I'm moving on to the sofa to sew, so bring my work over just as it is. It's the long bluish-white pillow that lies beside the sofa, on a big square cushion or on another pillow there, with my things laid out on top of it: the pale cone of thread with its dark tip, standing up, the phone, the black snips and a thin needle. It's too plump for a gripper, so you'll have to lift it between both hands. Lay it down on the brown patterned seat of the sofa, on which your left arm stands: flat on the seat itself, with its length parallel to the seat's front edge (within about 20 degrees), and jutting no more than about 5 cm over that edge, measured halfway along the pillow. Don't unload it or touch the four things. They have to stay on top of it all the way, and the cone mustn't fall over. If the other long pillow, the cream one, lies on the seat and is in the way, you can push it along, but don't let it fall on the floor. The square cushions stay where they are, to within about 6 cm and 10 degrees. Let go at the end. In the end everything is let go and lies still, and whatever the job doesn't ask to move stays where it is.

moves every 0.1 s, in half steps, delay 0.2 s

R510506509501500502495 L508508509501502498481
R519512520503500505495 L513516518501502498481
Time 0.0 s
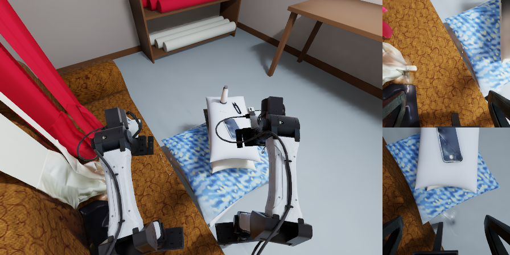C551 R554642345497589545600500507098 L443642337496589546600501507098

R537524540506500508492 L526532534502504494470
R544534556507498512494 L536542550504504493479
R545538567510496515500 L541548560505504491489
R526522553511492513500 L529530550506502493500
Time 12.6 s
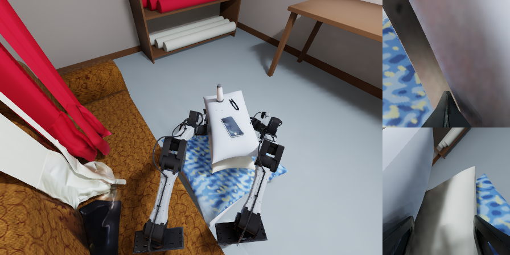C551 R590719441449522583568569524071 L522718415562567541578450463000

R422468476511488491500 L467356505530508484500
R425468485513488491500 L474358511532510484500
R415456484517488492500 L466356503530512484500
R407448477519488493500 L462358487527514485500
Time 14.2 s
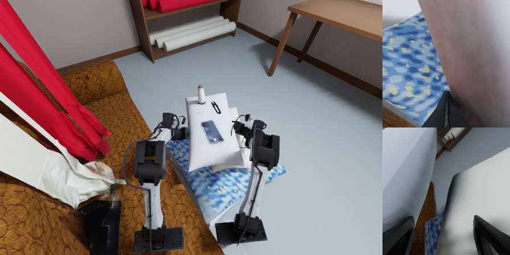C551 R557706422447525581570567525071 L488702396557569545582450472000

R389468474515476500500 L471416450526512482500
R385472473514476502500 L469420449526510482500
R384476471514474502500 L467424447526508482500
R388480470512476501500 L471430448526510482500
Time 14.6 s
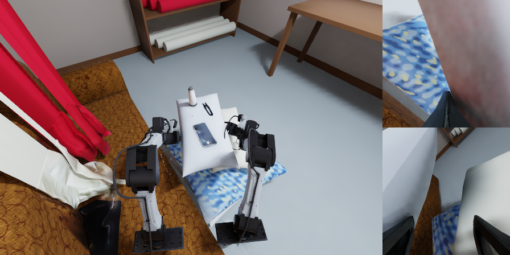C551 R545703418443524578569566530071 L478700389554569548584450477000

R386482470512476501500 L469434448524508482500
R384484471514476502500 L467438447526508482500
R390484471514476502500 L475440449526510482500
R386488470513474504500 L473446449526508482500
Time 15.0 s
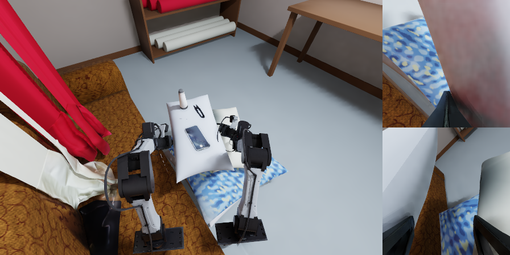C551 R532702414438524574566566534071 L467699380550569552585451483000

R387492468512474503500 L474450447524508482500
R391492467512476503500 L479452448524510482500
R391506465510476503500 L479456448524508482500
R394518463507476504500 L484462448522508481500
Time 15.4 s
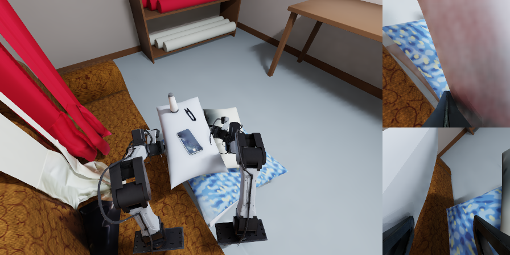C551 R519703411432524570564566539071 L457699373546569556586451489000

R391528460507474504500 L485466444520508481500
R414526467507478504500 L501464459520512481500
R410530466507478504500 L501470454520512481500
R401538461505476505500 L497478445518510480500
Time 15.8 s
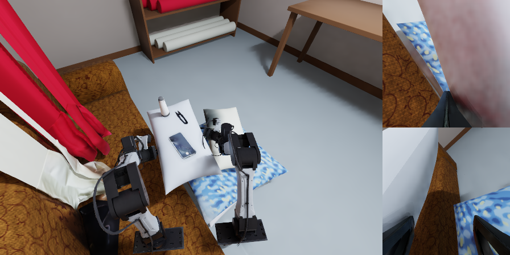C551 R507703408428524565561566544071 L447699366542568560587451495000

R396544458505474505500 L494482440516508480500
R385552457503474505500 L487490436516506482500
R384552456505474505500 L490494435516504480500
R391548460505474505500 L499490439516506480500
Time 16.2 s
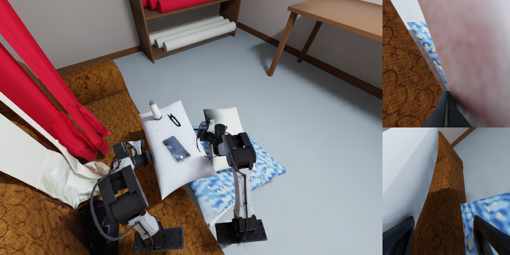C551 R497703406425522562559565548071 L440701360539567563587450499000

R391548460507474506500 L501500440515506477500
R392544463509474507500 L504508443515506475500
R395542462510474507500 L508514444516506473500
R394550457510474507500 L511524441515504471500
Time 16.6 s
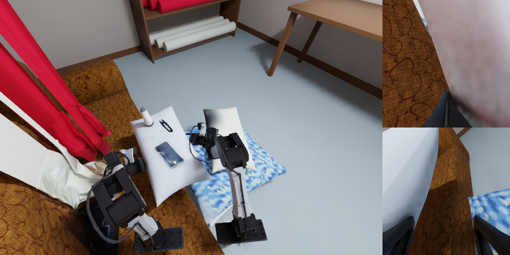C551 R485709401421524556556566551071 L431705352534568565587451506000

R394556455509474507500 L513532441515504469500
R401556455509476507500 L520532445515506469500
R404562452509476507500 L525536443516504467500
R404564450510476507500 L529540444516504467500
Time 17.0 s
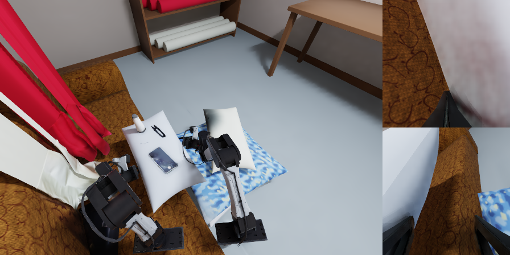C551 R475714398417523551552566555071 L424709345530568567587451510000

R410562451510478507500 L536536448518504466500
R417570449510478507500 L541544449518504466500
R423572449510480507500 L549546452519504464500
R432566454512480508500 L556540458519506464500
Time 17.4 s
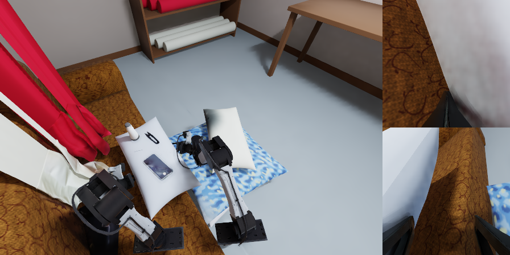C551 R465722394415524546549565557071 L418718338527568568586451515000

R440564454510482507500 L563536462519506464500
R450556457512484508500 L570526466519508464500
R453550460512484508500 L575520471519508462500
R457542461512484508500 L578512474517508461500
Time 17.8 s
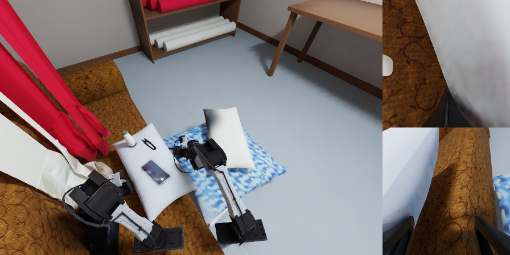C551 R459732391413525543548565559071 L413728333525568569585451517000

R461540462512484508500 L580508475517506461500
R463536460512486508500 L579504477517506461500
R463536460512486508500 L582504476518506459500
R464538459512484508500 L582504474516506459500
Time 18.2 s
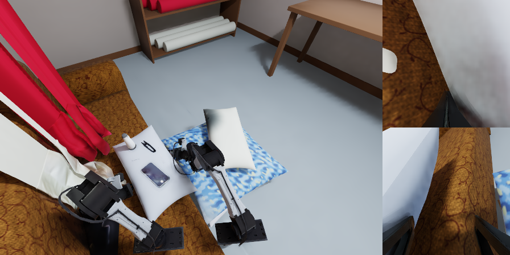C551 R458736390413525542547565559071 L412732332525567570586451516000

R464536459512484508500 L584502474514504458500
R466534459512484508500 L584498476514504458500
R468532460511484505500 L586498477514504458500
R468530458511484505500 L586496477515504456500
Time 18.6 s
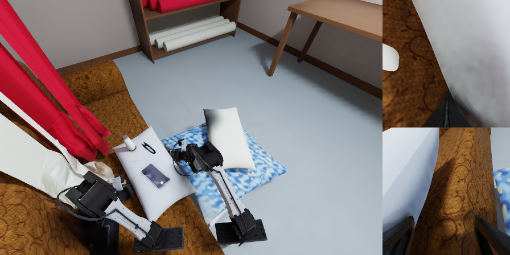C551 R457739390413524542547565560071 L412735332524566571586452515000

R468528458511484505500 L586492477515504456500
R468526458510484507500 L586488475513504456500
R466526457510484507500 L586486477512504458500
R468526458510484507500 L586486477512504458500
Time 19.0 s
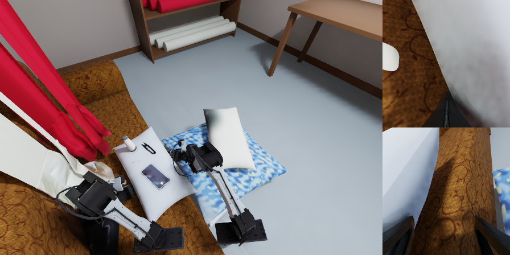C551 R457740390413524543547564560071 L412736332524566571586452515000

R468526458509484507500 L586486477512504458500
R468526458509484507500 L586486475512504458500
R468526458509484507500 L586486475513504456500
R470530458509484507500 L591490474511506455500
R470536458510486507500 L595494475511506455500
R472546459510486507500 L597500474509506453500
R476554460510484507500 L601504475509506453500
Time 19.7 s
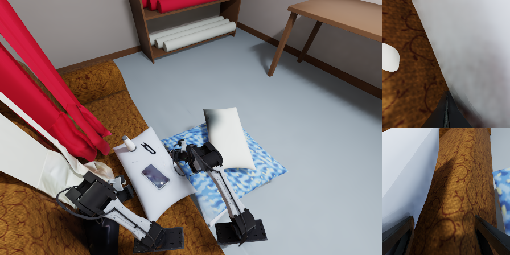C551 R457740390413524543547564561071 L412737332524566572586452515000

R478560460509484507500 L605506474507506452500
R480560459509484507500 L607508474505506452500
R484560460509486507500 L610510473505506452500
R491560460509486507500 L612512474503506453500
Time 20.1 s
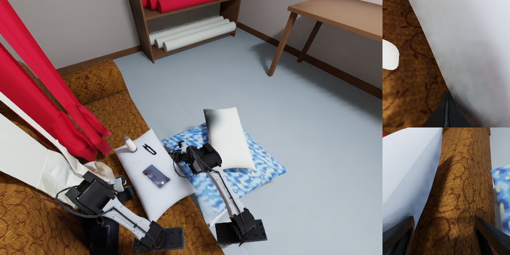C551 R457745390413523543547564561071 L412739332524566572587452515000

R495560461507488504500 L608512471501506452500
R498562462504490501500 L605514468497504453500
R501566461501490498500 L604514465495502453500
R501566459499492498500 L604512465495502453500
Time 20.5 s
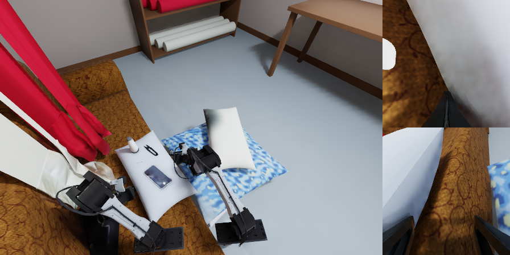C551 R457749391413522544547563561071 L413741332524565572587453514000

R505574460497494497500 L600516462495502453500
R509578461495494496500 L601518460492502454500
R512584460495496495500 L599520460492502454500
R513588460493496494500 L598522457490502455500
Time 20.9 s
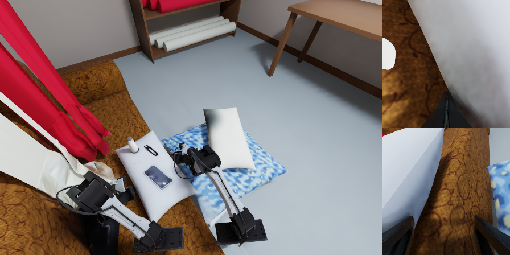C551 R457749391413522543547563562071 L413742333524565572587453514000

R517594461492498491500 L596524457488500455500
R519598462490498491500 L594524454487500457500
R520598460490498491500 L594524454486500454500
R520598460490498491500 L594524454486500454500
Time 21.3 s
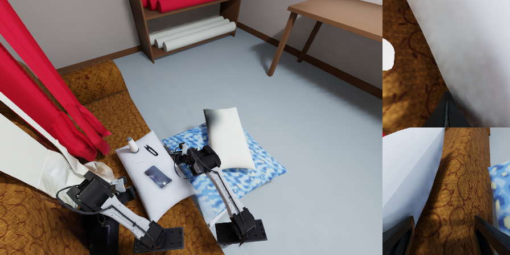C551 R457749391412521543546563562071 L413742333524565572587453513000

R522596460490498491500 L595522452486500454500
R522596460490498491500 L595522452486500454500
R522596460490500491500 L595522452486500454500
R522596460490500491500 L595522452486500454500
R522594460488500490500 L595522452486500454500
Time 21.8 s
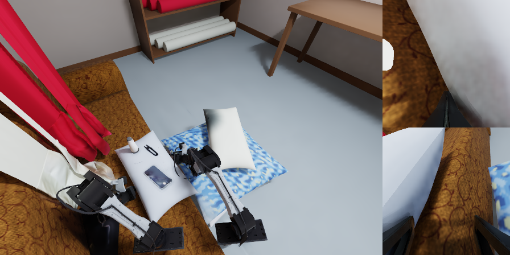C551 R457749391412521543546563563071 L413742333524565572587453513000

R522584467489500488500 L595522452486500454500
R523564479492502491500 L595522452486500454500
R523546492492504491500 L595522452486500454500
R523546492492504491500 L595522452486500454500
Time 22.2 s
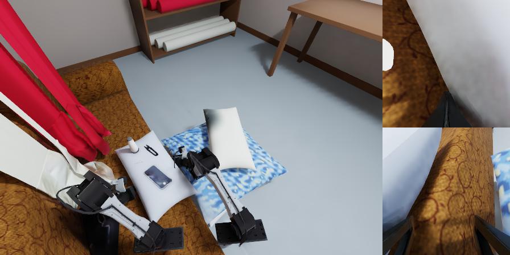C551 R457755387411522541545563563071 L413742333524565572587453513000

R521546493490504491500 L595522452486500454500
R521546493490504491500 L595522452486500454500
R521546493490504491500 L595522452486500454500
R521546493488504490500 L595522452486500454500
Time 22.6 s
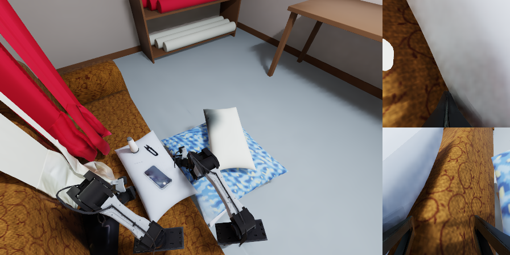C551 R457755386411521541544563564071 L413742333524565572587453513000

R521546493488504490500 L595522452486500454500
R525518501490504491500 L568522451485496465500
R527490508491504493500 L542524448482492474500
R539478517491504493500 L534514445484492477500
R548464522491502493500 L525504443486492477500
R557440535493502496500 L516482442486494477500
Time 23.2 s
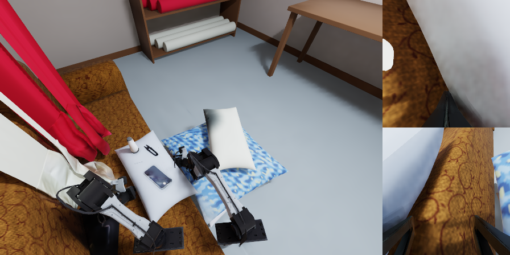C551 R457755386411521541544562564071 L413742333524565572587453513000

R562418551495506496500 L512460443487494480500
R567392557498508499500 L509430448488494482500
R566372552502508501500 L514414452490496483500
R557362533502506501526 L521406454489498480500
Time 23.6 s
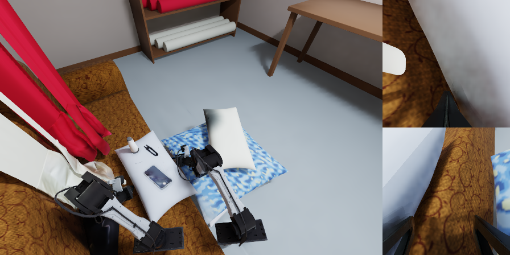C551 R462750387410524537543564564071 L409737333523564573588455512000

R546360515502504501527 L526404453488496478500
R536362504501502502514 L530410452486496475540
R535366502 L535416452484496475540
R535388502 L537442450483496472540
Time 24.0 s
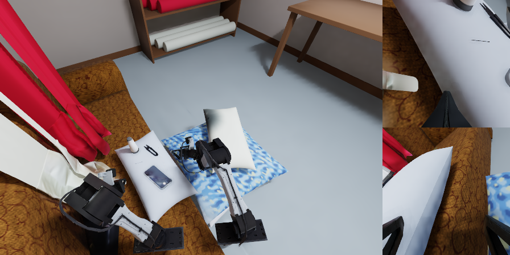C551 R469732390410522539543563565097 L404717335519562576592462508007

R534406504498506499500 L540464447484494470540
R529440506496506499500 L543496446482494470540
R526468505494506498500 L543516446482494470532
R523482507494506498500 L536524448483492472516
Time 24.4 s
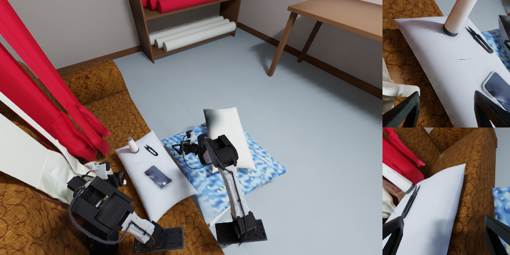C551 R471716389410519538541562567097 L403703336519562577593464506074

R523482507494508498500 L531524451484492475507
R524480509496508499500 L528522452484492477500
R524480511496508499500 L528522452484492477500
R520476512498508499500 L529522456486494477500
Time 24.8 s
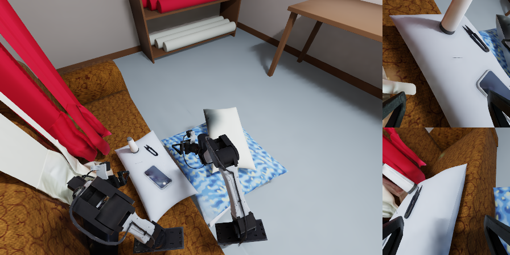C551 R471716389409520537541562566097 L404702335521562576592461507098

R511478512 L531520465487496480500
R505488505 L532518474488498484500
L528514483491500487500
R501508502 L516510488494500492500
